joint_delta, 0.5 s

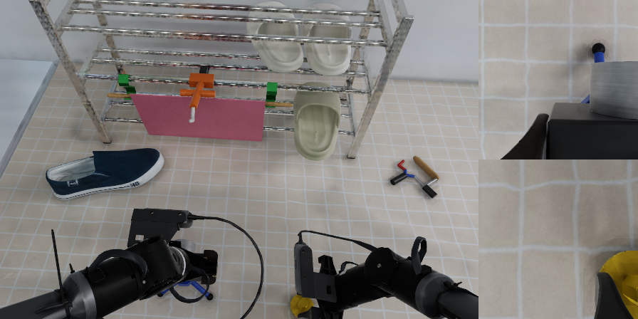R joints 24 93 -37 45 36 -103, 203 -100 25, -1 46 -89, 100 3 0, 36. L joints -48 80 -48 21 51 -60, 233 137 104, 33 1 -94, 2 -100 -1, 91. Camera 10 11 764, 58 5 -81, 8 -100 0

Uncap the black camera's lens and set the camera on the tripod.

R500500500500500500499 L500514524518464480459
